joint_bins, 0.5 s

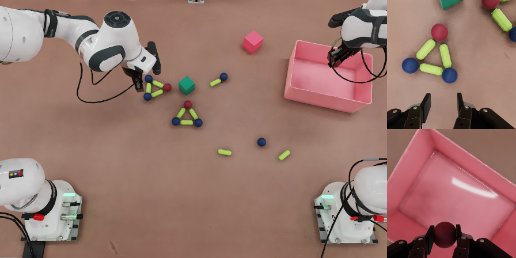R joints -2 0 2 -136 2 136 -22, 496 -521 175, 1 1 -100, 36 -93 -1, 35. L joints 12 19 -47 -130 23 140 23, 435 230 108, 0 1 -100, -96 -27 0, 42. Camera -107 9 1032, 36 1 -93, 1 -100 0

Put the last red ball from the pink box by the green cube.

139 131 140 129 128 130 181 0 128 128 128 128 128 128 128 120
